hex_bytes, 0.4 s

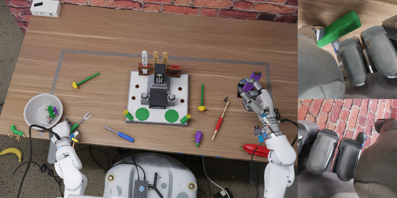R 335 1034 483, -86 -24 45, -37 -34 -87, 23, tips -23 -147 238, -20 -176 238, -2 -142 143, 18 -144 136, 36 -150 126. L -337 1342 417, 12 97 23, -78 -5 62, 14, tips -42 152 228, -43 174 229, -14 143 136, 7 145 130, 26 152 122. Camera 1352, 0 92 38, 100 0 0

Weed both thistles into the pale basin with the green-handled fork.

800800800800800800BFC8008008008008008008008008008008008008008008007FE8037F97F77E47F0AC47D07B38217EC831813800800800800800800800800800
